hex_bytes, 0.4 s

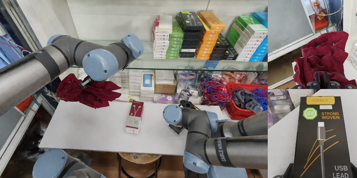R 263 750 403, 39 85 35, 66 0 -75, 88. L -227 451 419, -72 68 10, 37 26 89, 10. Camera 773, -1 75 66, 100 2 0

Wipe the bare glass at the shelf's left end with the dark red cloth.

8008008008008008000006EA9089A07CD7CA79CFF5
